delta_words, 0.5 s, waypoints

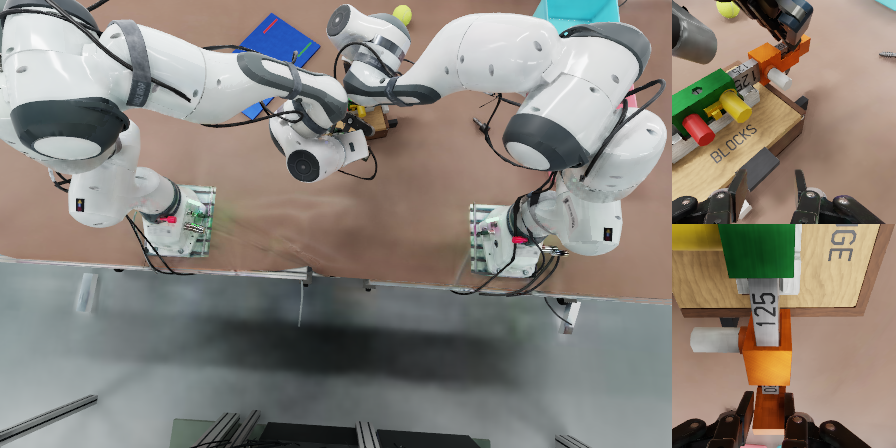R 195 892 618, 54 83 11, -18 -1 98, 26. L 66 894 449, 37 74 56, 84 0 -55, 40. Camera 1035, 0 98 22, 100 0 0

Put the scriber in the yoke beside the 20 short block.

R left 10 down 1 near 2 tipaway 0 close 26 L right 0 tipaway 0 open 1
